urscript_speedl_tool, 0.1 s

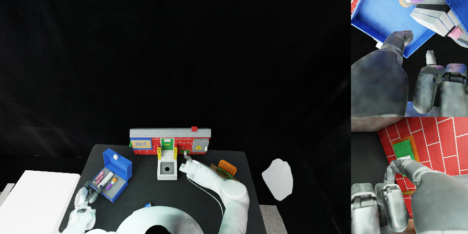R 107 1137 669, -56 34 76, -41 -91 11, 0, tips -43 -89 190, -43 -93 190, -26 -72 102, -8 -80 92, 10 -88 83. L -444 1079 431, 40 50 77, -88 -2 48, 36, tips -47 75 194, -46 121 194, -23 77 100, -6 82 91, 13 89 80. Camera 1183, 2 73 68, 100 -3 0

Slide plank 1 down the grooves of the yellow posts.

speedl(in_tool([-0.043, 0.003, 0.042, 0.00, 0.00, 0.00]), a=5) # right
rq_move(255) # right
set_thumb([0.000, 0.000, 0.000]) # right
set_index([0.000, 0.000, 0.000]) # right
set_middle([0.000, 0.000, 0.000]) # right
set_ring([0.000, 0.000, 0.000]) # right
set_little([0.000, 0.000, 0.000]) # right
speedl(in_tool([0.000, 0.000, 0.000, 0.00, 0.00, 0.00]), a=5) # left
rq_move(162) # left
set_thumb([0.000, 0.000, 0.000]) # left
set_index([0.000, 0.000, 0.000]) # left
set_middle([0.000, 0.000, 0.000]) # left
set_ring([0.000, 0.000, 0.000]) # left
set_little([0.000, 0.000, 0.000]) # left
